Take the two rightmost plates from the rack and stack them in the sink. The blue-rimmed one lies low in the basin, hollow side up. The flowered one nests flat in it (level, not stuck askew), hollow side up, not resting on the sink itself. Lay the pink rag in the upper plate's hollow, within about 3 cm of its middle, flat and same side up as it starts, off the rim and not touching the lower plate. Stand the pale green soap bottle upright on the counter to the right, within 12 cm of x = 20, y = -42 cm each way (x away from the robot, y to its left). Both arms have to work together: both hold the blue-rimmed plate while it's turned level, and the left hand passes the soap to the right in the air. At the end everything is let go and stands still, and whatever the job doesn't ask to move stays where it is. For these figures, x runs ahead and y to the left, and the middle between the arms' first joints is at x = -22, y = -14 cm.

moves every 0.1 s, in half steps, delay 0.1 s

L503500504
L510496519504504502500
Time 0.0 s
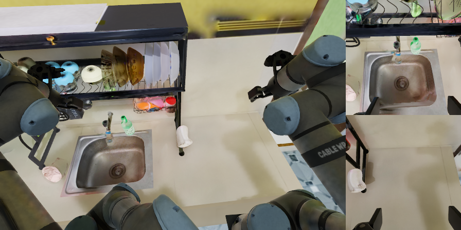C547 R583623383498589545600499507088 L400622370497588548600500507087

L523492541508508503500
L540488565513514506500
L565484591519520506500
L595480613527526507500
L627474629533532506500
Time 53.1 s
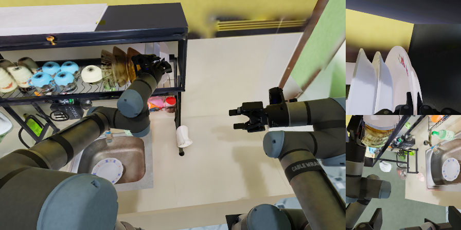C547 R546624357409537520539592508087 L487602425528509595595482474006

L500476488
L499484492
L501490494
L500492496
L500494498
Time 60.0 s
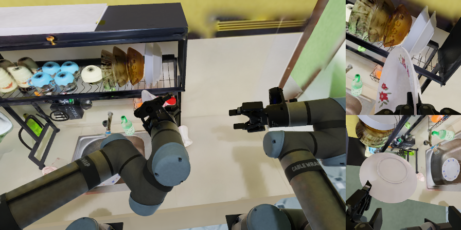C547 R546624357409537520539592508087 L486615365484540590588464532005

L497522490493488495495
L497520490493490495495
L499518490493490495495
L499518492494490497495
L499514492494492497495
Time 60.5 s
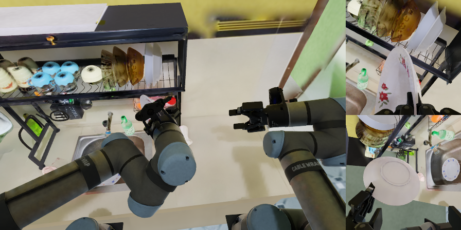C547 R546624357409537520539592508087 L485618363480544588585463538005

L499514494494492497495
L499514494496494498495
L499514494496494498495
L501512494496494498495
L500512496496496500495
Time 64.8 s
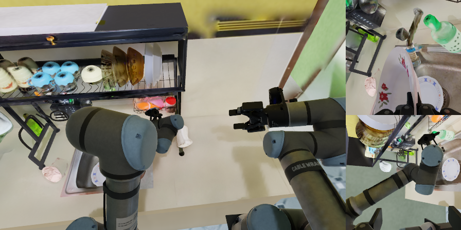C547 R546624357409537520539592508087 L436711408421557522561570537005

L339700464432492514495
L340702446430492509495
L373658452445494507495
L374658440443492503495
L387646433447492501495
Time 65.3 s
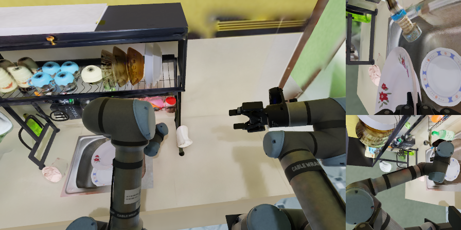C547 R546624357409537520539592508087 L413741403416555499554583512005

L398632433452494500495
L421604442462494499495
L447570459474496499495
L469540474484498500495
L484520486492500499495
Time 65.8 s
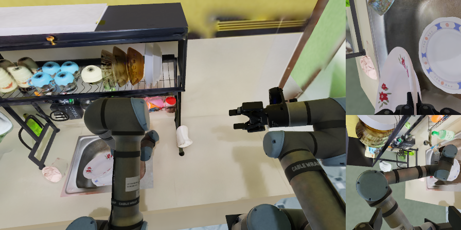C547 R546624357409537520539592508087 L400758395416553484554584496005

L491510493
L494504497
L496502498
L498502498
hold
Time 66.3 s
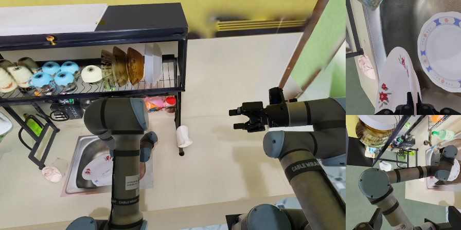C547 R546624357409537520539592508087 L398760394417553483554584493005

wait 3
L498502502
L498506504504500500495
L493514509508502499495
L490520515510504499495
L487528521514508498495
L485532522517508496495
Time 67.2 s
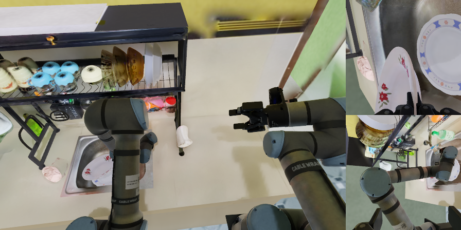C547 R546624357409537520539592508087 L397762395417553485554584495005

L485536524517510496495
L483536524519510496495
L483538524519510496495
L483538526519510496495
L483538524519508496495
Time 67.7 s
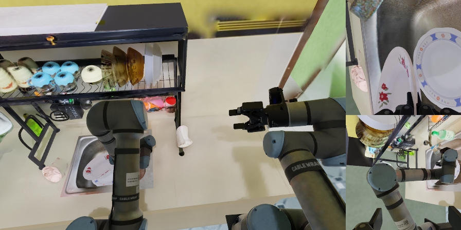C547 R546624357409537520539592508087 L395767398417556494556583499005

L483540524519506496495
L485540524521500495495
L485542522523496495495
L487542521523490495495
L488544519525486495495
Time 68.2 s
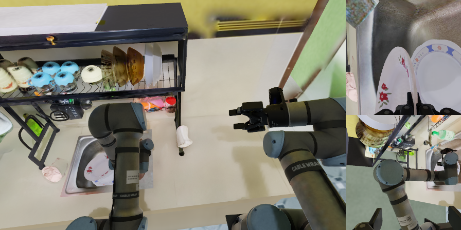C547 R546624357409537520539592508087 L392773401418557501557582507005

L488544517525484495495
L488544517527482495495
L486544516527482495495
L486546516527480497495
L486546516527480497495
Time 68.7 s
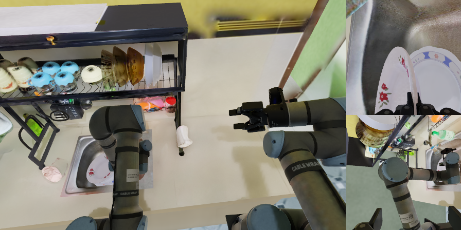C547 R546624357409537520539592508087 L390780404419559502558579522005

L488546517525480497495
L488542515523484497495
L490540515521486497495
L490534513515490496495
L493530511510492497495
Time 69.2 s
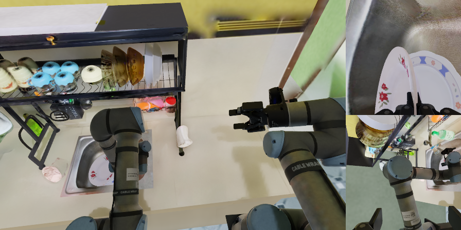C547 R546624357409537520539592508087 L388786406420560501556574536005

L495524509506496499495
L495520509
L497516508502498498514
L499512506502500498511
L503512506502500496511
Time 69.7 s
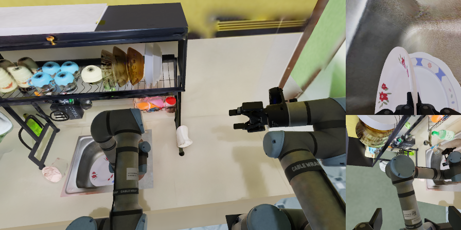C547 R546624357409537520539592508087 L387790407420560501556573540005

L505512507503500494511
L509516509503500494507
L511518509503500492507
L513522512505500491512
L515524512505500489512
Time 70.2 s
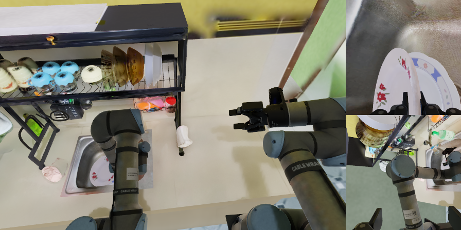C547 R546624357409537520539592508087 L388791408422562502558571541019

L517526512505500489505
L517526512508500487505
L519526512508500487500
L519524512508500487500
L518520514505500489500
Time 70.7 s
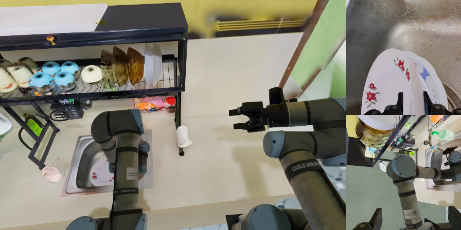C547 R546624357409537520539592508087 L390795409426567504562566543028

L518518514505500491500
L520512517503500494500
L522508517
L526504517
L528500518
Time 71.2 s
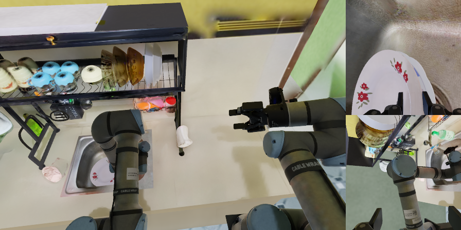C547 R546624357409537520539592508087 L393797411428570505564563544028

L526492515501500494500
L525484513499502492500
L519474508500504484500
L514468500497506477500
L509464491496508471500
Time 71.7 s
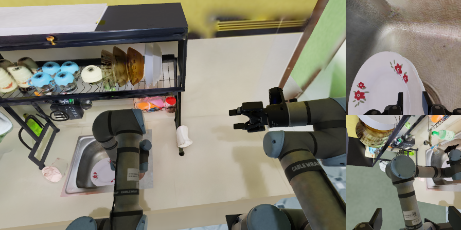C547 R546624357409537520539592508087 L396796412431572505566561544028

L505460489496510467500
L504456486496510465500
L504456484497510463500
L502454484497510463500
L502454482497510461500
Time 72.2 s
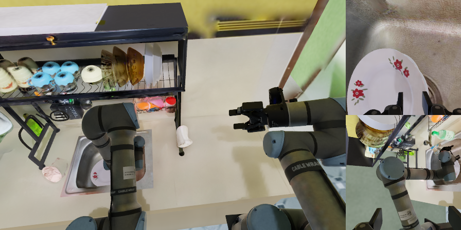C547 R546624357409537520539592508087 L397792410442581506576551539028

L502454482495512461540
L502456480495512459540
L503456478495512457540
L503458478496512455540
L505456476496512455540
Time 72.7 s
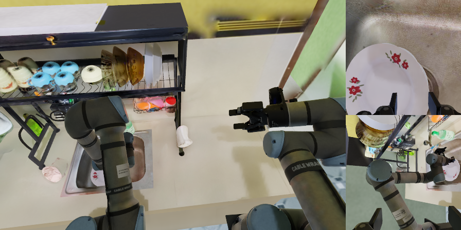C547 R546624357409537520539592508087 L397785407462592506588534533052

L505456476494514455527
L505458478495514457519
L505458478495512457519
L502464482497510463500
L502470486498508469500
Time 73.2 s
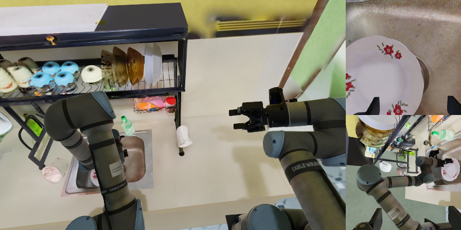C547 R546624357409537520539592508087 L398779403484599505596514526087

L501478492499506480500
L502486496500504488500
L502490500499502494500
L502494500
L502496502
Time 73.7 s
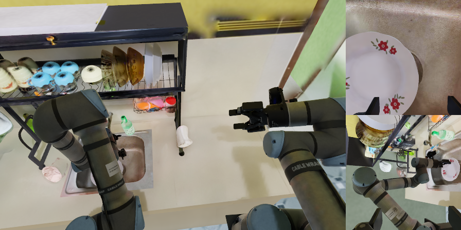C547 R546624357409537520539592508087 L398776401495600504597504523087

L500496504
L500496504
L500496504
hold
hold
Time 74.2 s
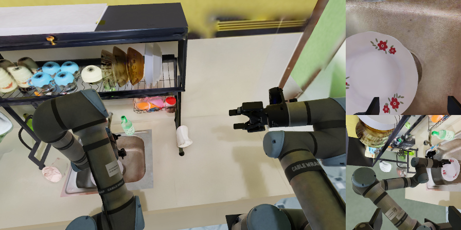C547 R546624357409537520539592508087 L398776402495600504597504523087

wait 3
L480496500502496500500
L425478501506484501500
L343454496512466501500
L255424479516448502500
L283434479514454502500
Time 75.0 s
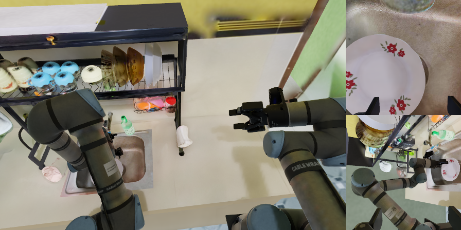C547 R546624357409537520539592508087 L390773402495600506596503529087

L226414450518442504500
L292434454514456504500
L242416419515444506500
L305434431511458505500
L261418396515448508500
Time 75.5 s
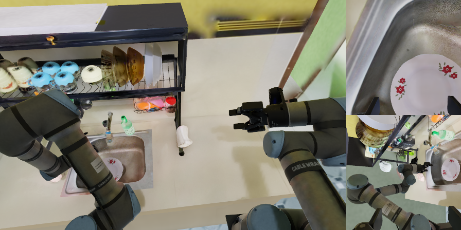C547 R546624357409537520539592508087 L353762396490599512584502553087

L321438415511460507500
L295426386513454508500
L300424372511454509500
L328432380511458507500
L376450408507470505500
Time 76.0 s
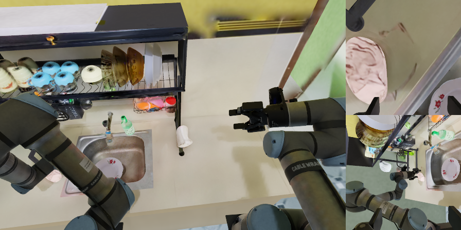C547 R546624357409537520539592508087 L323751381483597515569501572087

L425470440506482503500
L460484467502490502500
L480492483
L491496493
L497498496
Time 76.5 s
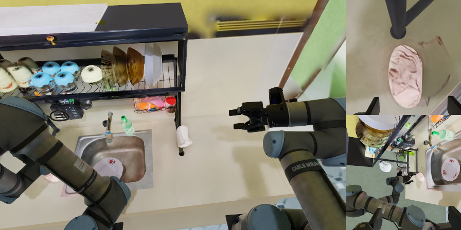C547 R546624357409537520539592508087 L310746372480597516562500579087

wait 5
L500506502
L500508502
L496518503
L493528505
L489536507
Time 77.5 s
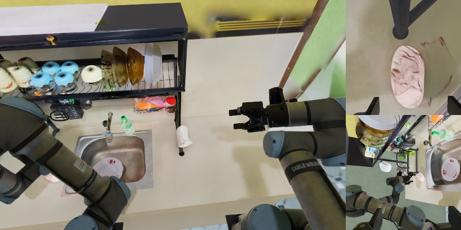C547 R546624357409537520539592508087 L310746372479597515561500579087

L489540507
L487544506
L487546506
L487546506
L485548506
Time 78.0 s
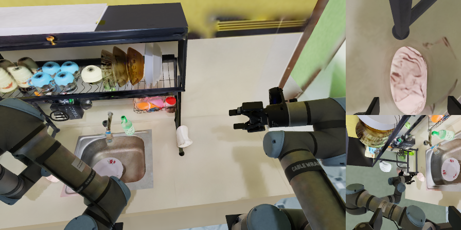C547 R546624357409537520539592508087 L308752372479597515561500579087

L485548506
L487548506
L487548506
L487548506
L489548507
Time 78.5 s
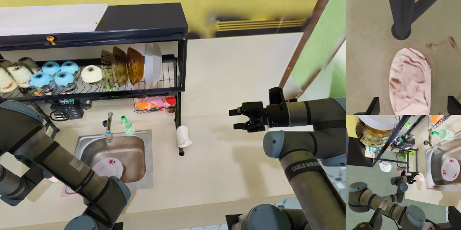C547 R546624357409537520539592508087 L306759373479597515561500579087

L489548507
L491546507
L491544507
L493540507
L493536505
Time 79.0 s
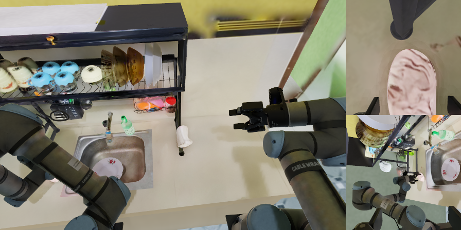C547 R546624357409537520539592508087 L305765374479597515561500579087

L495530505
L495526505
L498520504500498500493
L498516504500498500493
L500510502500500500485
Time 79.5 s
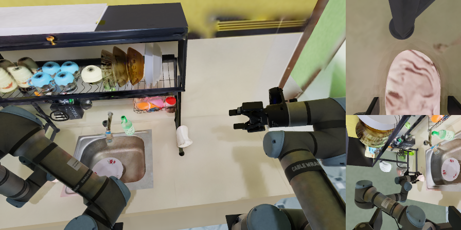C547 R546624357409537520539592508087 L304769375479597515561500579087

L500506502500500500485
L502504502500500500483
L502502502500500500484
L502502502500500500483
L500500502500500500484
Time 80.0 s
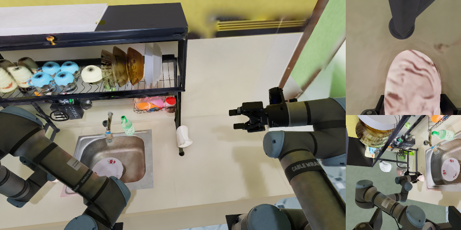C547 R546624357409537520539592508087 L304770375479597515561500580068

L500500500500500500460
L500498500500500500460
L500494500500500500460
L500490500500500500460
L500480500500500498460
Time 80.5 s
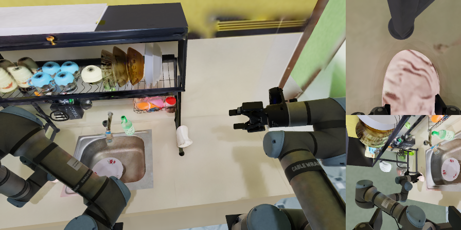C547 R546624357409537520539592508087 L304770375479597515561500580055

L500470500500500500460
L500462500500500500460
L500456500
L500454498
L500454498
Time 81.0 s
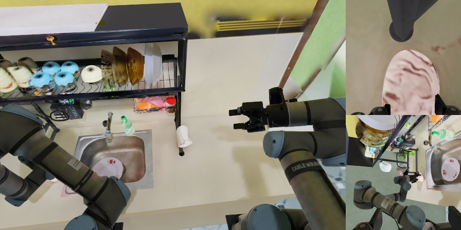C547 R546624357409537520539592508087 L304767375479597515561500580055

L500460498
L500466500
L500476500
L500484500
L500490500
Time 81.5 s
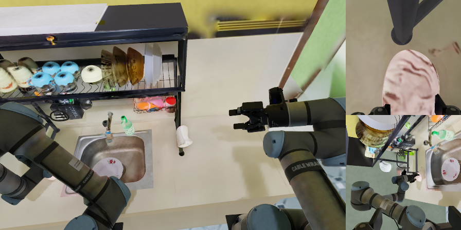C547 R546624357409537520539592508087 L304761375479597515561500580055

L500494498
L500496498
hold
hold
hold
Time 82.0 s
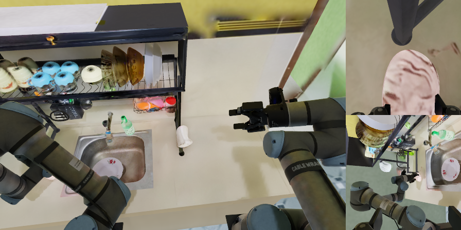C547 R546624357409537520539592508087 L304760375479597515561500579055

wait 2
L530502518500508500490
L609506562500528500490
L718508608500554500490
L705506602502550500490
L788506615502568500490
L724504580502552500490
L783504576500566500490
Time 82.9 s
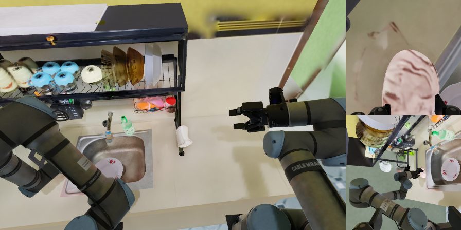C547 R546624357409537520539592508087 L330761387483597520577500564055

L715502551500550500490
L743500540500556500490
L710498526500550500490
L659498516500538500490
L604498509500526500490
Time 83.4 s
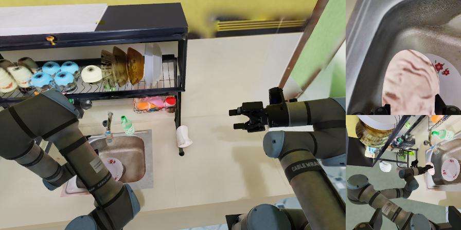C547 R546624357409537520539592508087 L365761395490597523592500540055

L558498503500514500490
L528498501500506500490
L514498502
L508498503
L504500502
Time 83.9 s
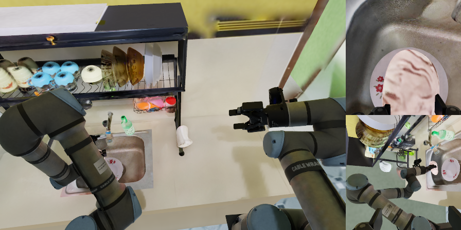C547 R546624357409537520539592508087 L375761396492597524595500532055

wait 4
L498506500
L498510500
L498520500
L498530498
L498538498
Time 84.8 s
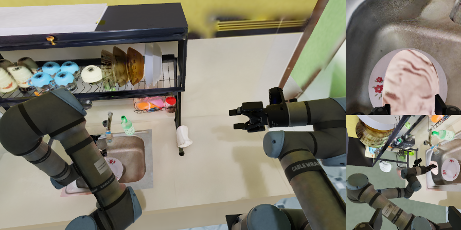C547 R546624357409537520539592508087 L375762396491597524595500532055

L498544498
L498548498
L498550498
L498550498
L498550498
